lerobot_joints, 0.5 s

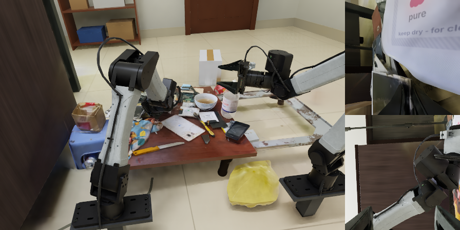R joints 18 78 34 42 -41 90, 328 -83 249, 50 87 -2, -2 -1 -100, 59. L joints -27 126 71 9 -49 31, 498 201 40, 75 47 -46, -17 -54 -82, 10. Camera -381 203 548, 84 -12 -53, -15 -99 0
{"right_j1.pos": 18.4, "right_j2.pos": 77.9, "right_j3.pos": 34.1, "right_j4.pos": 42.5, "right_j5.pos": -41.4, "right_j6.pos": 89.8, "right_grip.pos": 60, "left_j1.pos": -27.1, "left_j2.pos": 126.0, "left_j3.pos": 71.0, "left_j4.pos": 9.3, "left_j5.pos": -49.5, "left_j6.pos": 30.8, "left_grip.pos": 10}

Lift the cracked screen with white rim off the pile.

{"right_j1.pos": 18.4, "right_j2.pos": 77.9, "right_j3.pos": 34.1, "right_j4.pos": 42.5, "right_j5.pos": -41.4, "right_j6.pos": 89.8, "right_grip.pos": 62, "left_j1.pos": -28.0, "left_j2.pos": 124.5, "left_j3.pos": 70.9, "left_j4.pos": 11.6, "left_j5.pos": -54.9, "left_j6.pos": 37.1, "left_grip.pos": 5}
